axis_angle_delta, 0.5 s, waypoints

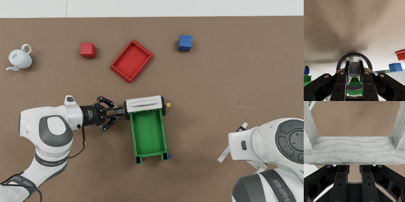R 387 -312 215, -12 -24 -96, 63 73 -26, 20. L 509 131 44, 14 -76 -64, 99 11 8, 21. Camera 454 0 873, 12 0 -99, -1 -100 0

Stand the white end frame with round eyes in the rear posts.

right position: -2.6 20.7 2.3; rotation: 0.42 0.65 0.63 25.2; gripper: 0.0
left position: 0.0 0.0 0.0; rotation: -0.58 0.36 0.73 0.1; gripper: 0.0
